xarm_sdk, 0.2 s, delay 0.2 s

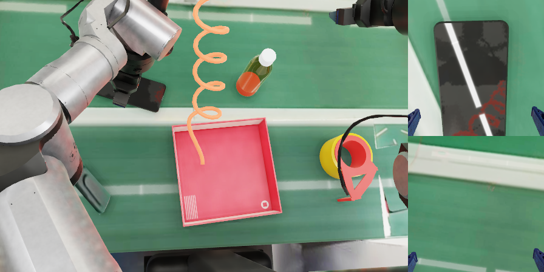R 543 -220 247, 58 9 -81, 16 -99 1, 103. L 460 251 55, 6 16 -99, 95 -30 1, 103. Camera 146 200 833, 22 -15 -96, -4 -99 14
right.set_servo_cartesian([542.9, -219.9, 247.3, 179.3, -35.6, 9.7])
right.set_gripper_position(850)
left.set_servo_cartesian([459.5, 251.0, 55.3, 179.6, -9.8, 72.4])
left.set_gripper_position(850)

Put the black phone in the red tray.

left.set_servo_cartesian([457.9, 250.8, 31.5, 179.9, -9.9, 72.4])
